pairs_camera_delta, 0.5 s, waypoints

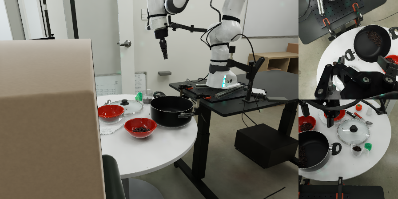R 97 -244 1217, 22 92 32, -7 34 -94, 88. Camera 552, 0 -93 -36

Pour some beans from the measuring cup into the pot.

position x=-28 y=+15 z=+84 rotation rx=-3.2 ry=+27.4 rz=-2.8 grip=-7
